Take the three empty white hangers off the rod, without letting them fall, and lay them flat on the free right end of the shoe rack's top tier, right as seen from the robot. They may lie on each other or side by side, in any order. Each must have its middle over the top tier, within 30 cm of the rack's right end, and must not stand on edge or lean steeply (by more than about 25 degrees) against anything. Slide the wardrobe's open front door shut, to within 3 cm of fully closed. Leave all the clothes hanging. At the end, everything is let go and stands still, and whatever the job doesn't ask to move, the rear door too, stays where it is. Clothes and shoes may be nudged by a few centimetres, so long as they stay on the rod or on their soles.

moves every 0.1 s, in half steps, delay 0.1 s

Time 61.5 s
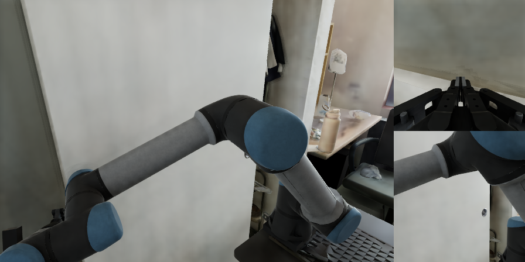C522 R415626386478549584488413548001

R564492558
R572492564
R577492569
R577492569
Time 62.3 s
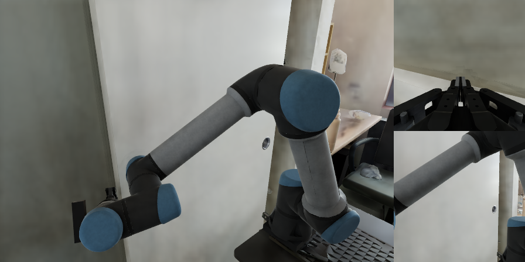C522 R442626409478550584488413548001

R578492571
R578492571
R580494570
R580494570
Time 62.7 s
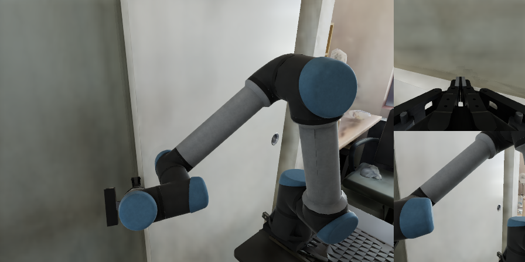C522 R454625420478550584487413548001

R575494568
R572494564
R564494558
R558496551
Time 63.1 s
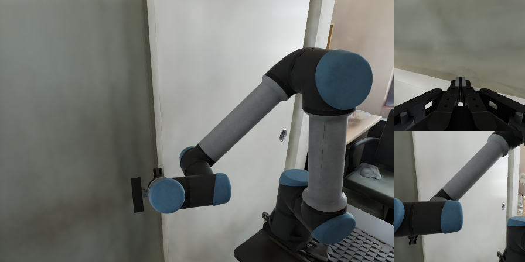C522 R468625432478550584488413548001

R548496541
R542496535
R532498527
R526498522
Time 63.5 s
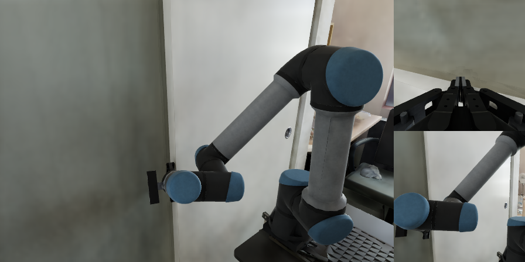C522 R477625440478549584488413548001

R516498513
R508498506
hold
hold
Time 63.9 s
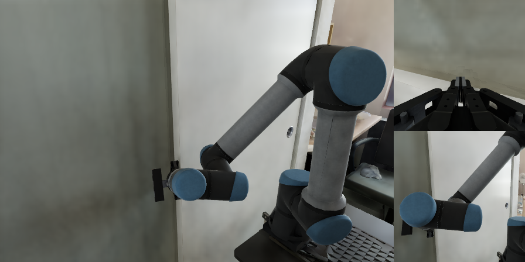C522 R478625441478549584488413548001

hold
R492498477
R482498455
R491492418498500500514
R507488397500500500506
R525480388500500500540
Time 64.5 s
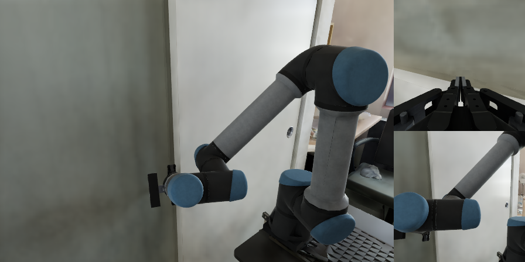C522 R478624429479550584487413548013

R530476398500500502540
R526478425499500502540
R519480444499500502540
R510488473500500500540
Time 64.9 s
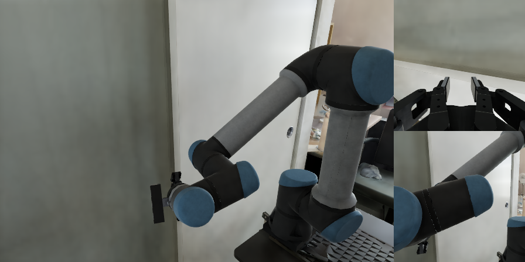C522 R482621415479550584488413548039

R505494486500498500540
R500498498500498500528
R500498498498500500516
R500496498
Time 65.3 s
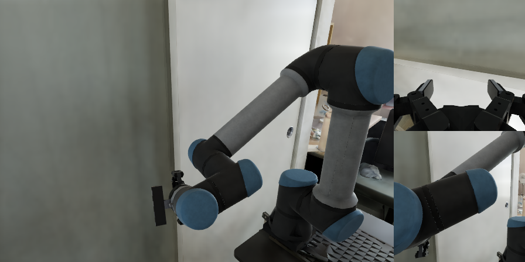C522 R483620413479550584487413548083

hold
hold
hold
hold
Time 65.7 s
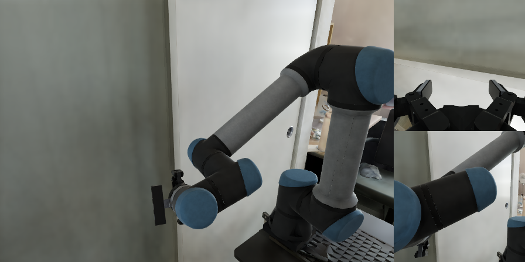C522 R483620412479550584488414549085

hold
hold
hold
hold
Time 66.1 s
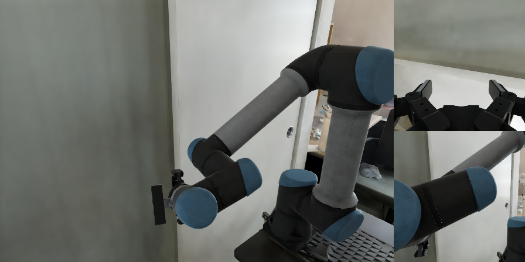C522 R483620412479550584488414549085

hold
hold
hold
hold
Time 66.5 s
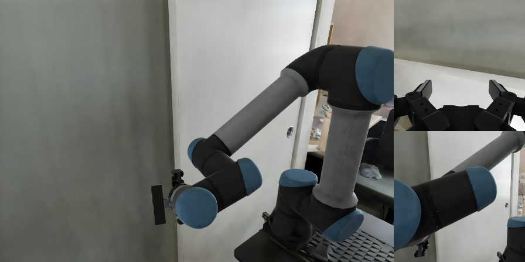C522 R483620412479550584488414549085

hold
hold
hold
hold
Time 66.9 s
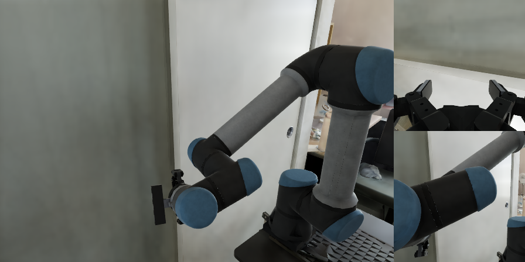C522 R483620412479550584488414549085

done
